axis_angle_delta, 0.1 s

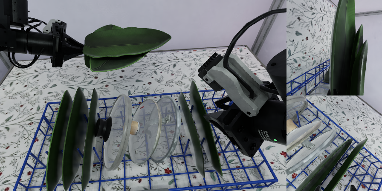R 241 -152 210, 68 36 -63, 63 -73 26, 35. L 500 142 206, 31 -87 -39, 2 -40 92, 2. Camera 37 -11 486, 69 -1 -73, -6 -100 -3

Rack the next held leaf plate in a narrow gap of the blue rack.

right position: 2.3 0.8 1.8; rotation: -0.64 -0.56 0.52 15.4; gripper: 3.6
left position: 0.0 0.0 0.0; rotation: -0.63 -0.48 -0.61 0.1; gripper: 0.0
